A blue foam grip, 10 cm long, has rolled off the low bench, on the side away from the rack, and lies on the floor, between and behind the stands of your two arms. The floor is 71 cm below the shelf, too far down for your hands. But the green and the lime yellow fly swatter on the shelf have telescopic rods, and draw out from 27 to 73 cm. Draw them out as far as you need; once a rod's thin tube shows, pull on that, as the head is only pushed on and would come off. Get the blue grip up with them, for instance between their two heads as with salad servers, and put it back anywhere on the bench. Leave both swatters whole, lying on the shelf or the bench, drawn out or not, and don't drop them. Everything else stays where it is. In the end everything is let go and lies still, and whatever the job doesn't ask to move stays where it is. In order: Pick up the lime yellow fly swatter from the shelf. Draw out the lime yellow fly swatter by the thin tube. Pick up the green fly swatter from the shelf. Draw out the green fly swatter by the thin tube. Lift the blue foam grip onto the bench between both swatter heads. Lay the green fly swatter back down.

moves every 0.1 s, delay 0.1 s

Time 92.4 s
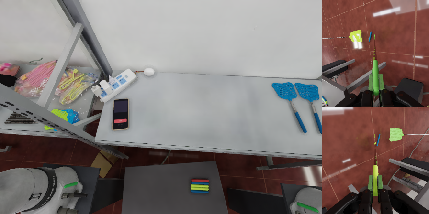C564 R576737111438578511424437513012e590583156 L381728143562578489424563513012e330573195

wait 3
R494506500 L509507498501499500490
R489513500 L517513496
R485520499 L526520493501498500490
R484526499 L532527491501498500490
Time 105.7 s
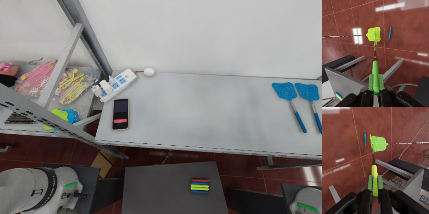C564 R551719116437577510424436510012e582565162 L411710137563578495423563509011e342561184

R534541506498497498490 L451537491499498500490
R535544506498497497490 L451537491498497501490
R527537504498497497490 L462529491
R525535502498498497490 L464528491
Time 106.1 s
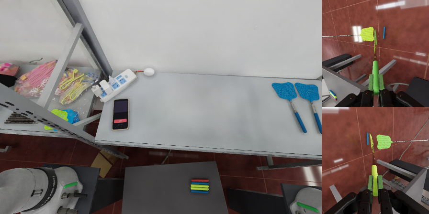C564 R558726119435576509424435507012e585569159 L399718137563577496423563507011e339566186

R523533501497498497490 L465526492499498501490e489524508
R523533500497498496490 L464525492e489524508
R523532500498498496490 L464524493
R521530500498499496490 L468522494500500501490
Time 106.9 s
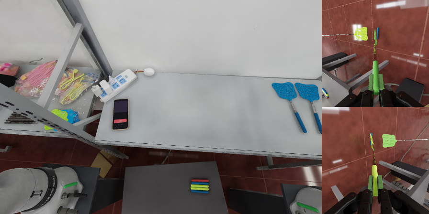C564 R563733120434575506425433504012e587575157 L388726136565576498424565505011e336573188

R519524499498500495490 L479513495e493514508
R519524499498501495490 L478513496e492515509
R519523499498500495490 L478513496500500502490
R518522498497500495490 L481511495
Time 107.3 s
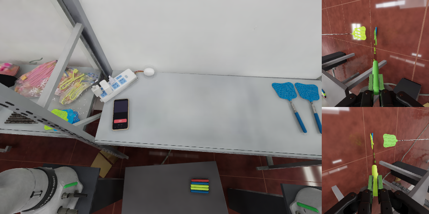C564 R564735121434575507425433504012e587577157 L386728136564577498424564503011e335575189

R517521498497500495490 L484509494
R516519498497501495490 L487507494
R515518498498501495490 L488506495
R515518498498501495490 L489505495
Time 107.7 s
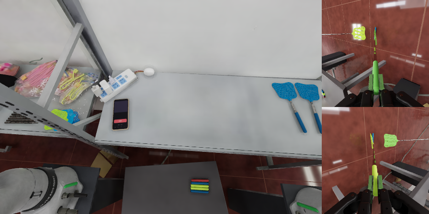C564 R565735121434575506425433504012e587577157 L385729136565576498424565503011e334577190

R515518498498501495490 L488505495
R516518498498501495490 L488505495
R516518498498501495490 L488505495
R516518499498501495490 L488505495
R516519499498501495490 L488505495
R516519499498501495490 L490505496
R516519499498501495490 L493504498
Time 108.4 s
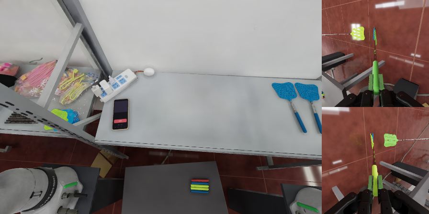C564 R564735121434575506426433504012e587578157 L383730135564577498423564503011e334577190

R516518499498501495490 L496503500
R516518498498501495490 L498502501
R514517499498500495490 L498502501
R511514499498500496490 L499501500
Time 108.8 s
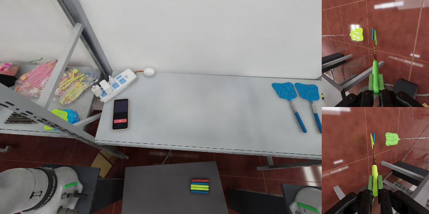C564 R566737121434575506425434504012e587579157 L382730135563577498423563504011e334578190

R509512499498500496490
R509512499498501496490
R509511499498501496490
R509512499499501496490
R509512499499501496490
R509512499499501496490
R509512500499501496490
R510512500499501496490
R510511500499501496490
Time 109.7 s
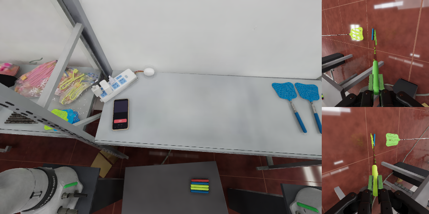C564 R566737120434575505425434505012e587579157 L382730135563577498423563504011e334578190

R510511500499501496490
R510511500499501496490
R510511500499501496490
R509511500499501496490
R508511501499500496490
R505509501499500497490
R503506500
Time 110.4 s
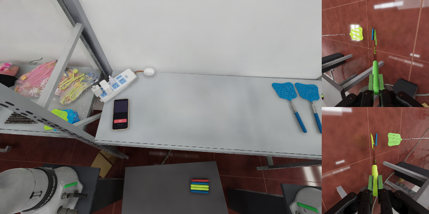C564 R568739120435576505424435505012e587580157 L382730135563577498423563504011e334578190

R503505499
R503504499
R503504499
R503504499
R503504499
R503504499
R502504500
R502503500
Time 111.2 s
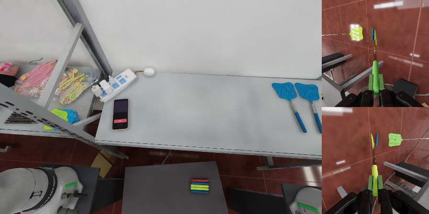C564 R568739120436577505424436505012e586581158 L382730135563577498423563504011e334578190

R501503500
R501502500
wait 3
R495505499499501499490 L504507499
R489510499 L509515497501502500490
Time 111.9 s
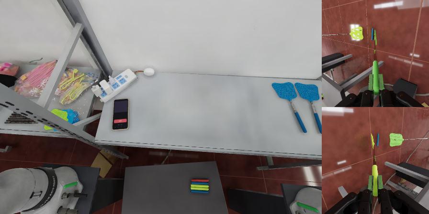C564 R568740120437577505423436506012e586582158 L382731135563577498423563504011e334579190

R482514500498502499490 L514523494501504500490
R479517500498503500490 L518529492501505500490
R477519501498503500490 L519533490500506500490
R477520500497503500490 L518535489500506500490
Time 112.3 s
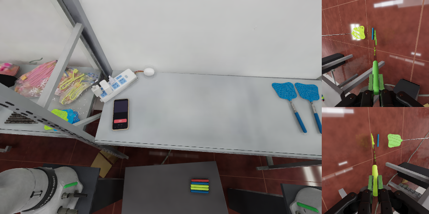C564 R563743120437577505423437509012e584585160 L386736134564577499423563507011e336583188

R478520499497502500490 L516535488500507500490
R479519499497502500490 L515534487500507501490
R485514499 L510525488500506501490
R490511498 L507519490499505501490e506522500
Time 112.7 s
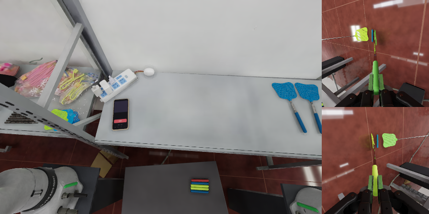C564 R557748120437578505423437513012e583590162 L391744133564577498423564510011e339591187

R493510498 L504515492499504501490e503517502
R495510498e509509495 L503513493498503501490
R495511498e509509495 L503512494498503501490
R494511499 L504512494498503500490
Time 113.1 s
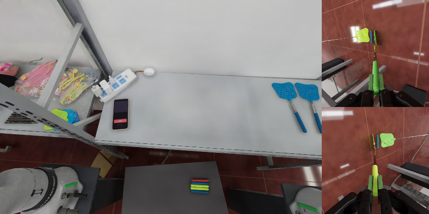C564 R556750120438578504423438514012e582592162 L392747132563577498423563512011e340594186

R495510498 L505513494498503500490
R496510498 L506513493498502501490
R496511498 L507514493498502501490
R495511498 L507514493497502501490
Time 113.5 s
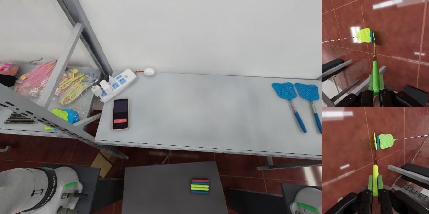C564 R554753120437578504423437515012e583595162 L393749133564577497424564513011e341597186

R495511499 L508514493497502501490
R496509499 L506512493497502501490
R496509500 L505512493497502501490
R496510500 L506513493497502502490e508512497
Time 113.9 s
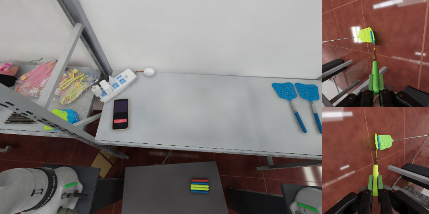C564 R553755120437578504424437516012e583597163 L395751133564577497424564513011e342599186

R497508500 L505512493497502502490e508510496
R497507500e510506495 L504510493497502502490
R498505500502498500490e509504494 L503509493497501502490
R499504500 L502508494497501502490
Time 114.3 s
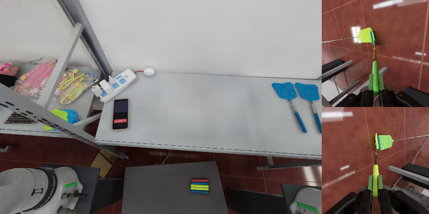C564 R552756120437578504424437515012e584598163 L396752132564577498424564513011e342599186

R499503499 L501508494497501501490
R499503499 L500508495497502501490
R499502499 L500508495497502501490
R499502499 L500508495497502501490
R499502499 L500508495497502501490
R499502500 L500508495497501501490
R499502500 L501507495497501501490
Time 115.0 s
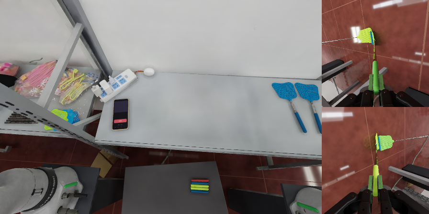C564 R552756120437578504423437515012e584598163 L396752132564577497424564513011e343600185

R499502500 L501507496497501501490
R499502500 L501506496498501501490
R499502500 L501505496498501501490
L501505496498501501490
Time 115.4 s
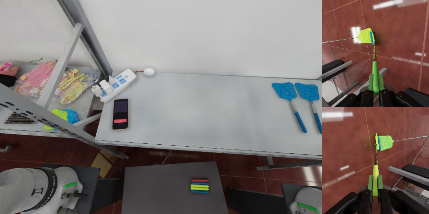C564 R552756120437578504423437515012e585599162 L396752132564577497424564513011e343600185

L501505496498501501490
L501505496498501501490
R499501502 L501505496498501501490
R499500502 L501505496
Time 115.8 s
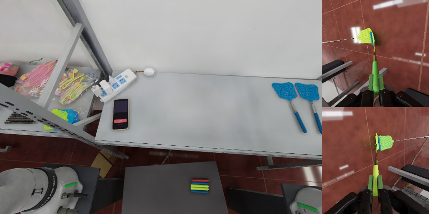C564 R552757119437577504424437513012e586599161 L396753132564577497424564513011e343600185

R499500502 L501504496
L500503497
L499502497
L499501497
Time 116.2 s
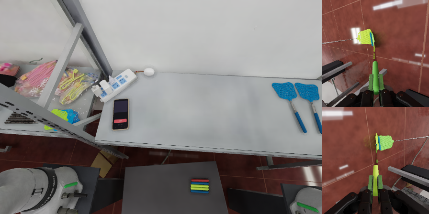C564 R552757119437577504423437513012e586599161 L396754131564577496424564513011e344601185

L498500497
L498500497
L499500497
L499500497
L499500498
L499500498
L499500498
L499500498
L499500498
R495495502 L504496496
R491491503 L509492494
R487487503 L513489492
R484483503 L517486493
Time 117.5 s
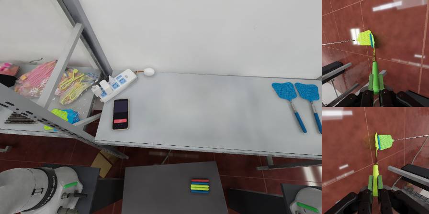C564 R550757120437578505424437514012e585598162 L397753130563578495423563512011e345601184

R483480503 L520483494
R483478503 L522480496
R483476503 L523476498
R484474503 L524472499502500498490
